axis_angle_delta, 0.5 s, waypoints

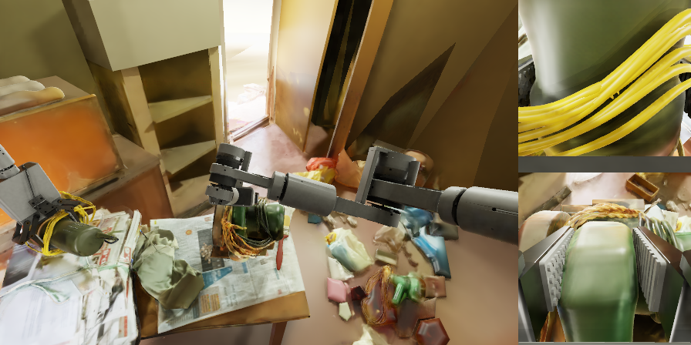R 575 25 248, 68 -8 -73, -10 -99 2, 37. L 446 480 231, -10 -17 -98, -91 41 3, 76. Base. Camera 57 -2 783, 77 -3 -64, -2 -100 3

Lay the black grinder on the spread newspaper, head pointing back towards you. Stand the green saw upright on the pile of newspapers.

right position: 1.3 -8.4 4.5; rotation: -0.51 -0.37 0.77 0.3; gripper: 0.0
left position: 2.1 -10.7 0.3; rotation: 0.08 -0.01 1.00 34.0; gripper: 3.6
base: 0.0 0.0 0.0
